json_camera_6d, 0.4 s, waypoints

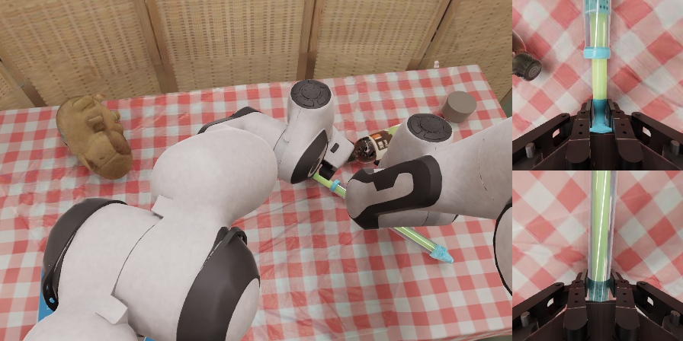R 275 95 937, 0 50 86, -60 69 -40, 27. L 130 -1 998, 11 40 91, -61 75 -25, 18. Camera 891, 0 -50 -87
{"right": {"position": [0.275, 0.095, 0.937], "rotation": [0.796, 0.523, -0.304, -0.605, 0.688, -0.400], "gripper": 0.027}, "left": {"position": [0.130, -0.001, 0.998], "rotation": [0.785, 0.526, -0.326, -0.609, 0.752, -0.253], "gripper": 0.018}}

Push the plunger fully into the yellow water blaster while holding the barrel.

{"right": {"position": [0.271, 0.092, 0.936], "rotation": [0.803, 0.517, -0.296, -0.595, 0.696, -0.402], "gripper": 0.000}, "left": {"position": [0.138, 0.009, 0.984], "rotation": [0.796, 0.523, -0.304, -0.596, 0.762, -0.252], "gripper": 0.000}}
